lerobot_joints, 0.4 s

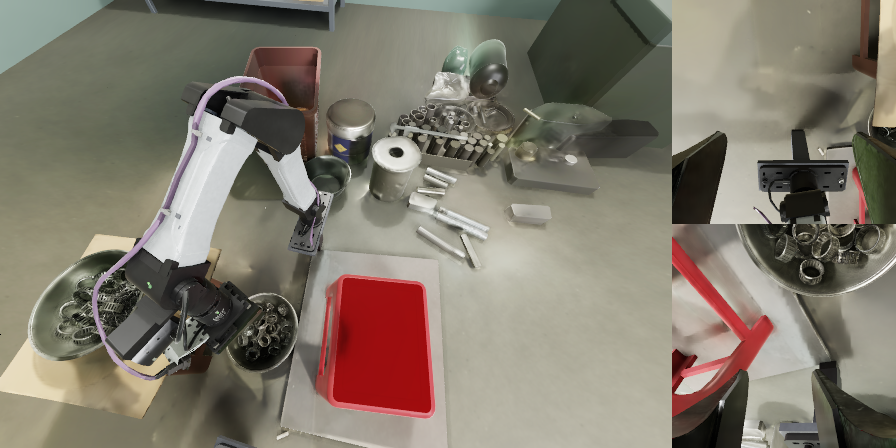R joints 73 98 66 -53 -11 6, 50 -27 265, -15 15 -98, 91 -37 -20, 43. L joints 11 85 110 -88 5 9, 270 351 510, 46 -1 -89, 0 -100 1, 87. Camera -150 0 811, 11 -46 -88, -97 -24 0
{"right_j1.pos": 72.7, "right_j2.pos": 97.7, "right_j3.pos": 66.3, "right_j4.pos": -52.5, "right_j5.pos": -11.0, "right_j6.pos": 6.1, "right_grip.pos": 49, "left_j1.pos": 11.1, "left_j2.pos": 85.0, "left_j3.pos": 109.5, "left_j4.pos": -87.6, "left_j5.pos": 5.4, "left_j6.pos": 9.3, "left_grip.pos": 100}

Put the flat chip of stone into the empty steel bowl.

{"right_j1.pos": 53.5, "right_j2.pos": 90.2, "right_j3.pos": 76.8, "right_j4.pos": -60.9, "right_j5.pos": -2.9, "right_j6.pos": 9.0, "right_grip.pos": 49, "left_j1.pos": 11.1, "left_j2.pos": 85.0, "left_j3.pos": 109.5, "left_j4.pos": -87.6, "left_j5.pos": 5.4, "left_j6.pos": 9.3, "left_grip.pos": 100}
